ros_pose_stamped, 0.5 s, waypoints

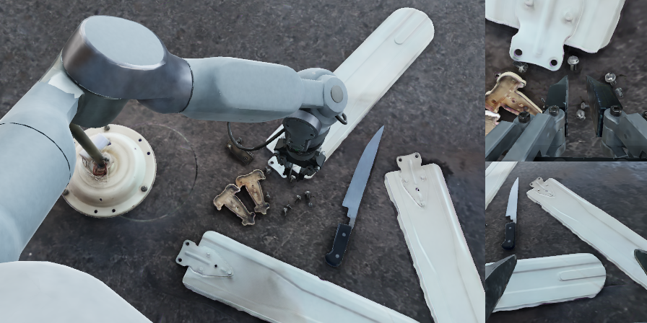R 289 -200 208, 79 15 -60, 16 -99 -3, 101. L 485 141 35, -9 -3 -100, 24 -97 0, 16. Camera 111 -15 1172, 28 21 -94, 60 -80 0
right_pose: {position: {x: 0.2894, y: -0.2004, z: 0.2075}, orientation: {x: -0.892, y: -0.067, z: -0.444, w: 0.049}}
right_gripper: {position: 0.1014}
left_pose: {position: {x: 0.4855, y: 0.1414, z: 0.0352}, orientation: {x: 0.991, y: 0.123, z: -0.045, w: 0.008}}
left_gripper: {position: 0.0163}

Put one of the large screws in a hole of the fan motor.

left_pose: {position: {x: 0.4864, y: 0.1430, z: 0.0121}, orientation: {x: 0.991, y: 0.128, z: -0.045, w: 0.004}}
left_gripper: {position: 0.0102}
